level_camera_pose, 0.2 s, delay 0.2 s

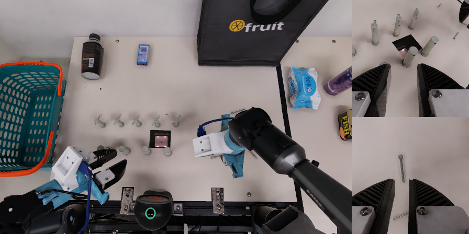R 138 630 82, 0 100 -7, -13 7 99, 18. L -166 583 54, 64 58 51, 74 -26 -62, 32. Camera 691, -1 96 29, 100 1 0
R534657270500600493487507599018 L459646263564558551574474438032

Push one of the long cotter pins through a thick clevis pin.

R535661270501600491480509597018 L459646263564558551574474438033
